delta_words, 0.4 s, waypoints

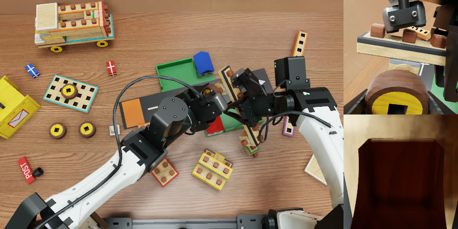R 156 717 277, -66 72 21, 62 36 69, 27. L 100 665 291, 67 30 67, 55 41 -73, 51. Camera 899, 0 94 34, 100 0 0

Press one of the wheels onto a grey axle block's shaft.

R right 4 down 3 away 2 tipaway 1 cw 1 tipright 1 close 27 L right 3 up 4 cw 1 close 40
